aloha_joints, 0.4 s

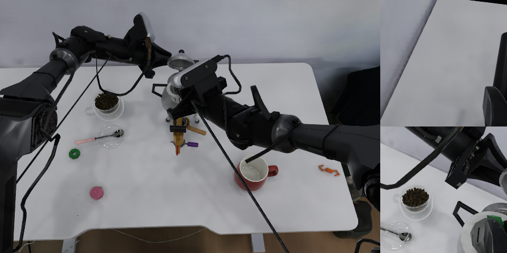R joints 38 107 -57 11 -20 -9, 404 4 315, 73 53 -43, 58 -81 0, 5. L joints -9 146 -122 -66 58 98, 546 35 254, 23 -84 -50, -96 -27 1, 9. Camera -1 0 850, 49 -2 -87, -4 -100 1
[-0.150, 2.544, -2.126, -1.153, 1.005, 1.703, 0.09, 0.655, 1.861, -0.992, 0.188, -0.351, -0.156, 0.05]

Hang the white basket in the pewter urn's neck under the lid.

[-0.150, 2.544, -2.126, -1.153, 1.005, 1.703, 0.10, 0.584, 1.944, -1.110, 0.016, -0.332, -0.023, 0.00]
